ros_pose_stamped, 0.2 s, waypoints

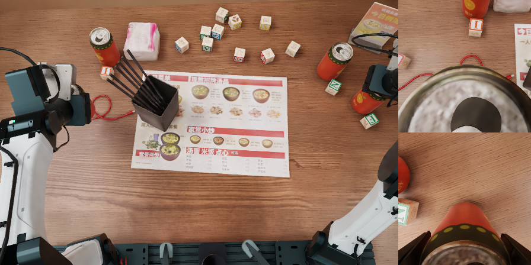R 410 -447 91, 29 -10 -95, -34 -94 0, 63. L 352 316 162, 58 0 -82, -3 -100 -1, 64. Camera 28 32 888, 32 -1 -95, -2 -100 0
right_pose: {position: {x: 0.4101, y: -0.4468, z: 0.0912}, orientation: {x: 0.973, y: -0.170, z: 0.153, w: 0.026}}
right_gripper: {position: 0.0634}
left_pose: {position: {x: 0.3519, y: 0.3161, z: 0.1625}, orientation: {x: -0.953, y: 0.015, z: -0.304, w: 0.003}}
left_gripper: {position: 0.0637}

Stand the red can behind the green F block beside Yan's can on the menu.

right_pose: {position: {x: 0.4077, y: -0.4433, z: 0.0874}, orientation: {x: 0.976, y: -0.171, z: 0.136, w: 0.020}}
right_gripper: {position: 0.0495}
left_pose: {position: {x: 0.3014, y: 0.2488, z: 0.1576}, orientation: {x: -0.952, y: 0.087, z: -0.292, w: -0.031}}
left_gripper: {position: 0.0498}
